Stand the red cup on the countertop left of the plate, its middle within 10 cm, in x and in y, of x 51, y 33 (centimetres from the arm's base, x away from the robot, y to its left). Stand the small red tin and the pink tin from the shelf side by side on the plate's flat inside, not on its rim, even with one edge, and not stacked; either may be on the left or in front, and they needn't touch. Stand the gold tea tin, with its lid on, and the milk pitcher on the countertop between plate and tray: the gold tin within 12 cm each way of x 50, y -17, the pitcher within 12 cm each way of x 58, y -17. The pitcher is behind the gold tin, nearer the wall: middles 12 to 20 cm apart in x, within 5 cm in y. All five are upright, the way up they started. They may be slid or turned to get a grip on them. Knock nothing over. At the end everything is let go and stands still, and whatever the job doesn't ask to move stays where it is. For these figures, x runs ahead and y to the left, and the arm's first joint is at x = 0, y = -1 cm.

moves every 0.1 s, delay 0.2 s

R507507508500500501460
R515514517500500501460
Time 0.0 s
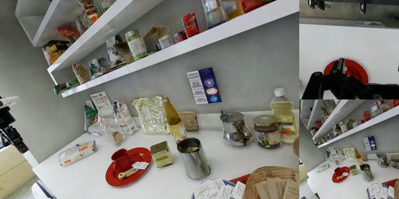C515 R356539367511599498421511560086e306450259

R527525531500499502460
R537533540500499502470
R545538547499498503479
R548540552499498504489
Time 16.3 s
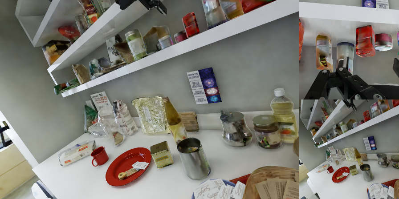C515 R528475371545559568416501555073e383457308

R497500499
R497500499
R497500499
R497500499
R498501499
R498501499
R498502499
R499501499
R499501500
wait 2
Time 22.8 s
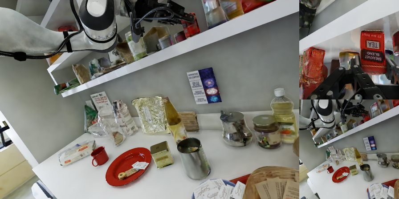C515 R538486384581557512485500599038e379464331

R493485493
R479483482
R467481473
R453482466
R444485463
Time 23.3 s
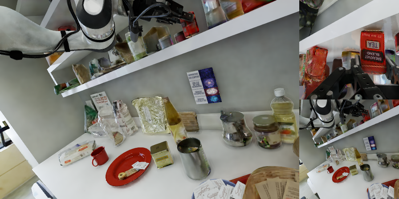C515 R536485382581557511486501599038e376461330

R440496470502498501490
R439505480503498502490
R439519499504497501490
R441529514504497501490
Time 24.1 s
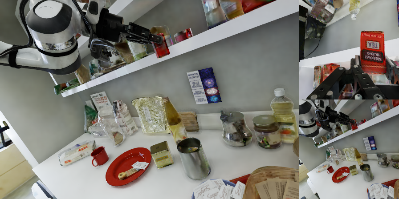C515 R505495375580559509487503599038e355444315

R449540537504500498490
R452539535504501497490
R454538534503501497490
R456537533502502497490
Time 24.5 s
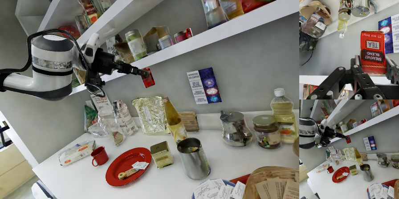C515 R486516387579560511485502599038e350442314

R459537532502503496490
R461537533501503495490
R463539534501503495490
R464541536501503494490
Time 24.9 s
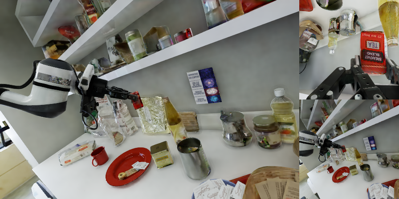C515 R466534397578561513483500599038e346443317

R465543537501504494490
R465544538501504494490
R466545539500503493490
R466546540500502493490
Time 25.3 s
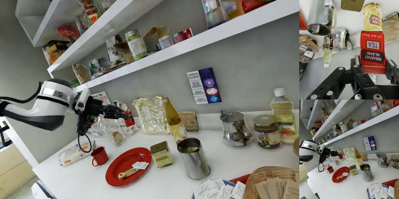C515 R448552405577562513484499599038e341446327

R471548539501502493490
R475551538501502493490
R486553534502502494490
R495554533502502494490
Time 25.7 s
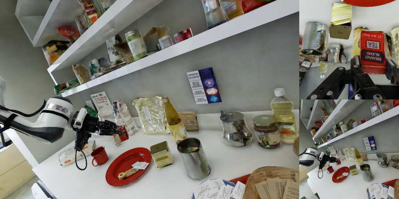C515 R431571413578562512484501599038e334452339

R506552529502502494490
R514551526502501495490
R519543524502501496490
R520536523503500497490
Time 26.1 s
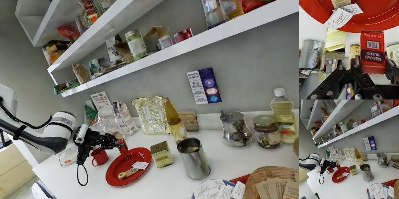C515 R423587416579561511486501599038e328461350

R519521523503499497490
R517510523503499498490
R515502523503499498490
R513498523503499499490
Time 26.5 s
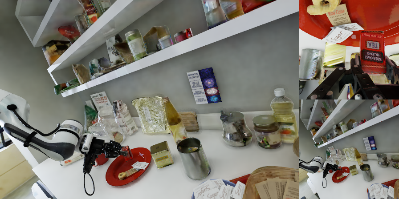C515 R424599416580559509487502599038e327471359

R512497521503499499490
R512498520503499500490
R511498518
R508499514
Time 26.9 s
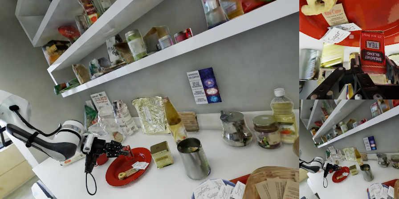C515 R425600417581558510487502599038e327473360

R504500510
R500500505
R498500502
R497500500
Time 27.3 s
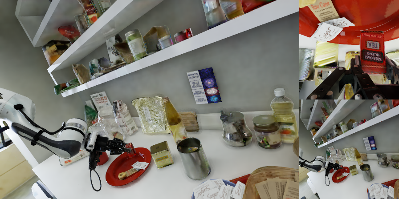C515 R429600422581558511486500599038e329474361

R498499498
R499498498
R499498498
R499498498
R499498498
R499498498
R499498498
R499498498
R499498498
R500498498
R500498498
R500498498
R500498499
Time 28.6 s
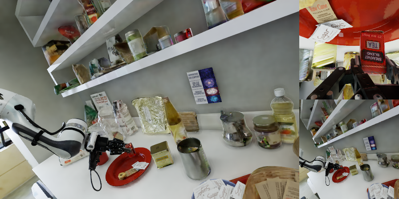C515 R428600422581558512486500599038e329475362

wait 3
R500504499
R500510499
R500515499
R500519501
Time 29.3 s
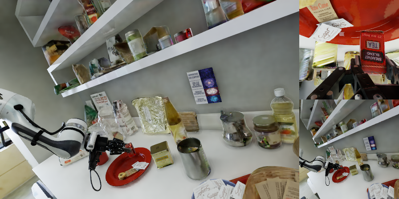C515 R428600422581558512486500599038e329475362

R500522502
R501523503
R502522504
R503520506
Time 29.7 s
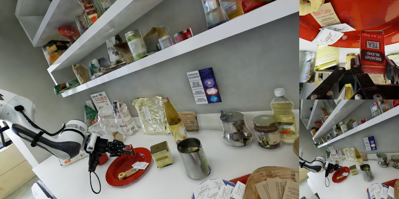C515 R427602420581558511487500599038e329476362

R504516508
R504513508
R504511508
R504511508
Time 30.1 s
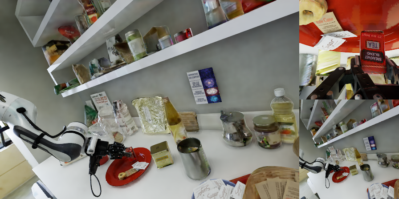C515 R427605420581558511487500599038e328477363

R504511507
R504510506
R504508504
R503505503
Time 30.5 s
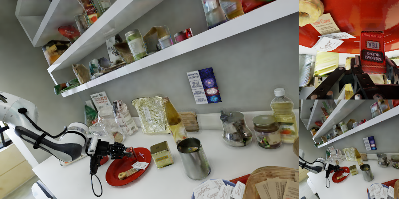C515 R427606421581558511486500599038e329479364

R501502502
hold
R498499499
R498499499
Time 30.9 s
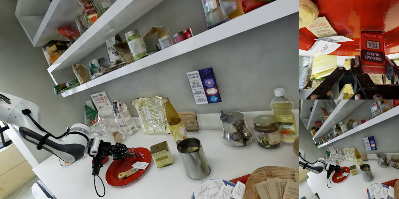C515 R429608422581557511486500599038e330481365

R498499498
R498499498
R498499498
R498499498
R498499498
R498499498
R498499498
R498499498
R498499498
R498499498
R499499498
R499499499
R500499499
hold
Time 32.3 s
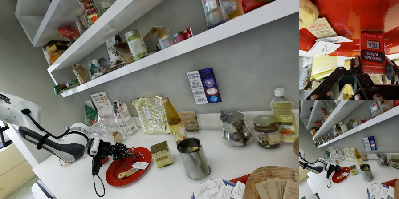C515 R428608422581558512486500599038e330480365

hold
hold
R500500500
R501501500
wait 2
R501501500500500499523
R501501500500500499523
R501501500500500499523
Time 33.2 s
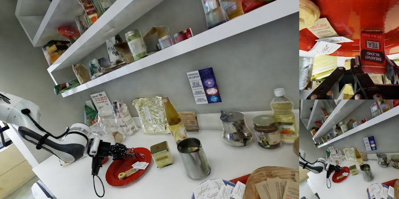C515 R428608422581558512486500599038e330480365

R501501501500500499516
R501500502500501499508
R501500502
R501500502
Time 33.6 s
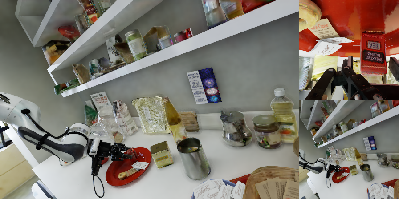C515 R428608421581558512486500599061e330480365

R501500502
R502500502
R501500502
R501501502
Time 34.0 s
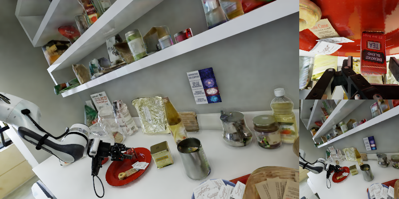C515 R428608421581558511486500599061e330480365

hold
R491491499
R482480497
R473467495
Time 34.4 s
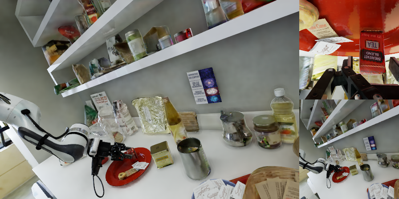C515 R428608422581557511487499599061e329480365

R466456492499499501500
R475450488498499505500
R487448485497499509500
R510445484496499515500
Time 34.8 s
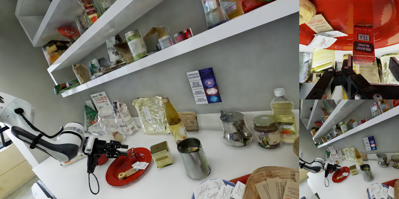C515 R422601424582556512486499599061e327475361

R527442484496499520500
R537441486496497523500
R541439487497496523500
R541435486498493520500
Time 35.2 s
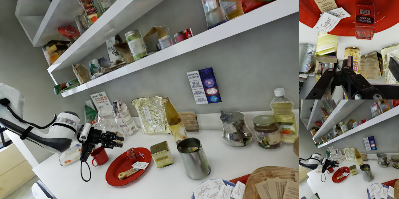C515 R425587423576564509488501599061e333463351

R539431486499491517500
R539426484501488511500
R540423482502486506500
R540422477502485501525
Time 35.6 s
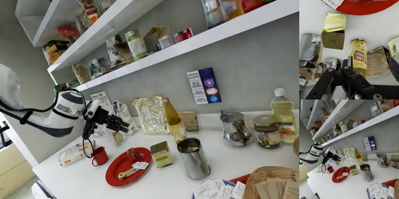C515 R441569418563578508485501599061e346452337

R540423474503484497525
R539423472503484495522
R539424471503483495513
R539425471503483495505
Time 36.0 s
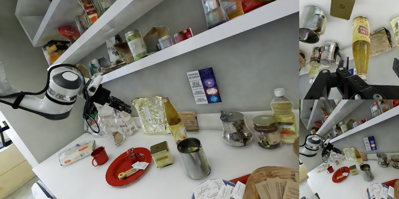C515 R456546412561578517474500596077e351445322

R539425471504483494500
R541425472504484493500
R543425474503484492500
R548428477503486492500
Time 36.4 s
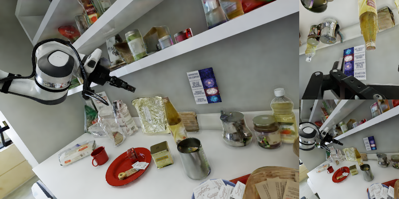C515 R469524403561574528460498592086e351442311

R552432481503487492500
R561438486503490492500
R569444490502492493500
R578453496502495493500
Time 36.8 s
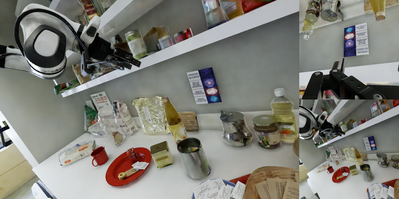C515 R483502395561569539449496586086e351441306

R584461502502497494500
R581471506501498495500
R577477507500499495500
R565483507500500495500
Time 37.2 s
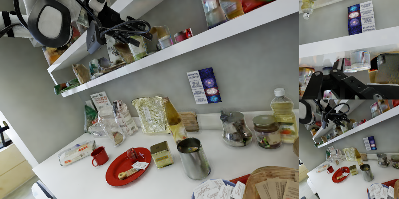C515 R498488392561565546444493583086e356443311

R554486506500500496500
R538490505500500497500
R525493504499500497500
R516495502499499497500
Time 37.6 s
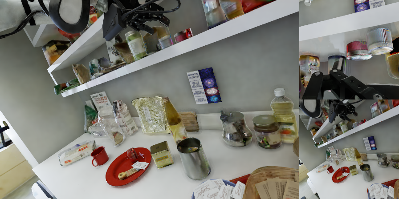C515 R516482393562563547444493583086e368451320

R511496501
R509497499
R508497497
R507499497
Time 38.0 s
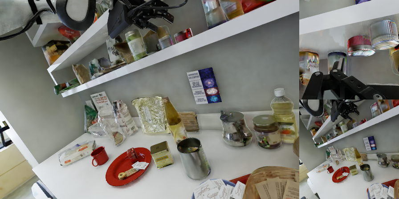C515 R519481395562562548444493582086e371453322

R505500498
R502500500
hold
hold
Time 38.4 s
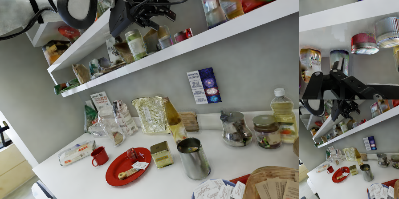C515 R521481394563562547443495582086e372454322

hold
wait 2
R504502497502496501500
R508503496504490502500
R513504493506486502500
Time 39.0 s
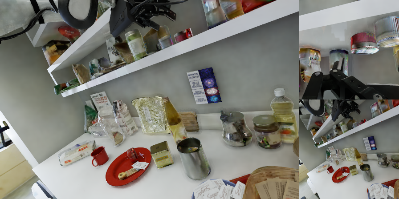C515 R522481394563561547443495582086e372454322

R518504491507484502500
R521505494507483502500
R522507499507483502500
R522511509506487501500
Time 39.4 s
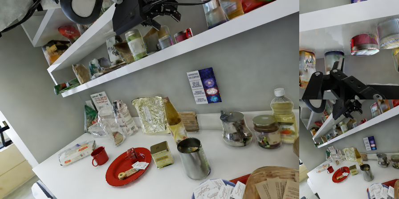C515 R523482392555560558434489574086e376456319

R522515517504492500500
R520517524502496500500
R517518528
R515515526
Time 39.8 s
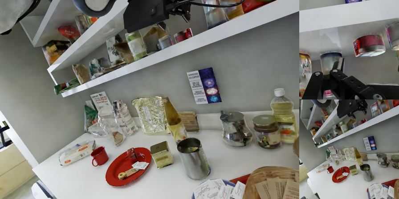C515 R528484391544557569424482563086e385462317

R514513522
R513511518
R512510516
R511510515
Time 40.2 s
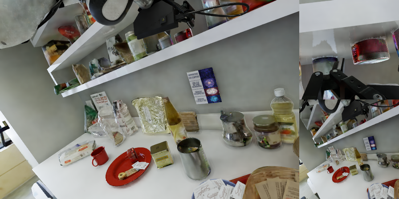C515 R532490399543556571422483560086e392470320

R510510514
R508508510
R506506506
R504503503499502502500
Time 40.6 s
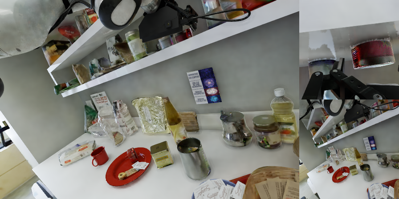C515 R534492403543556571422483560086e395475322

R502502501499502502500
R503502498498504501500
R504503495496506500500
R505504494495507499500
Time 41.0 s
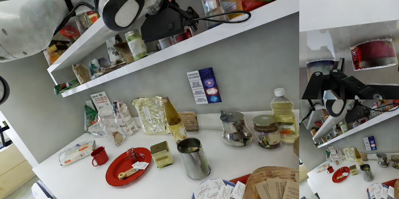C515 R535493404543555572422483560086e396478323

R506504494494508498500
R506504494494509497500
R506504494493509497500
R506505493493509497500
